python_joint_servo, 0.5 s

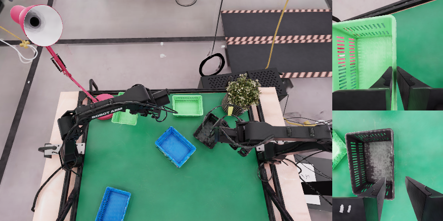R joints -7 72 53 -64 15 124, 74 -247 112, 27 9 -96, -64 -73 -25, 28. L joints 23 117 106 -84 -23 -56, 202 141 154, 33 20 -92, -15 -95 -26, 5. Camera -145 17 967, 38 0 -92, -2 -100 -1
right.servo_j([-0.130, 1.256, 0.926, -1.113, 0.262, 2.168])
right.gripper.move(0.028)
left.servo_j([0.405, 2.039, 1.857, -1.461, -0.408, -0.984])
left.gripper.move(0.005)

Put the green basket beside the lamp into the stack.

left.servo_j([0.269, 1.971, 1.805, -1.380, -0.406, -0.749])
left.gripper.move(0.000)
